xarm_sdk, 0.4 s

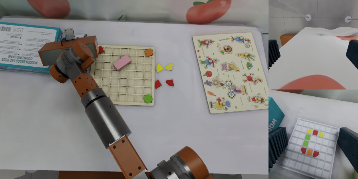R 658 82 22, 67 11 -73, 16 -99 0, 66. L 262 466 350, -1 2 -100, 100 -1 -1, 88. Camera 321 -107 656, 24 -2 -97, -2 -100 2
right.set_servo_cartesian([658.3, 81.9, 21.8, -180.0, -43.0, 9.4])
right.set_gripper_position(636)
left.set_servo_cartesian([262.1, 465.5, 350.2, -179.3, -1.1, 89.3])
left.set_gripper_position(850)

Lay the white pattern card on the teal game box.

right.set_servo_cartesian([658.7, 81.9, 47.5, -180.1, -43.4, 9.8])
right.set_gripper_position(581)
left.set_servo_cartesian([264.1, 465.3, 352.2, -179.3, -1.1, 89.3])
